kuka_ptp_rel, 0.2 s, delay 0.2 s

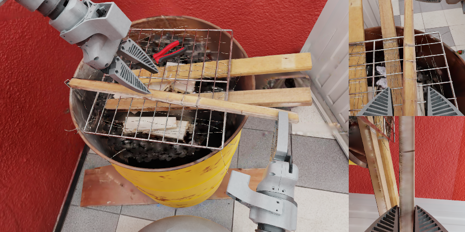R joints -75 -22 -32 -115 -86 -42 -5, 531 -176 236, 100 -8 0, 0 7 100, 22. L joints -27 54 76 -83 -24 18 -77, 569 148 288, 1 -52 -85, -99 8 -6, 52. Camera 246 -25 776, 43 17 -89, 19 -98 -9

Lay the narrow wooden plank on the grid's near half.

R: PTP_REL {A1 -0.02, A2 -0.07, A3 0.07, A4 -0.06, A5 0.07, A6 0.03, A7 0.02}
R: GRIP(0.0)
L: GRIP(51.2)
